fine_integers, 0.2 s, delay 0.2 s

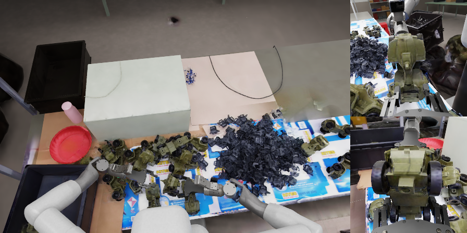R 287 -35 232, 21 95 -21, 98 -22 0, 67. L 316 72 247, -31 -94 -17, -95 31 -1, 42. Camera 45 -25 1352, 49 -3 -87, -8 -100 -1
28661,-3534,23229,-15434,-12375,-12453,6732,31586,7158,24705,10688,-14852,9137,4196

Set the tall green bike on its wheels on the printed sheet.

28548,-3736,23109,-15270,-12385,-12567,2639,31529,6520,24699,10509,-14731,9191,4378
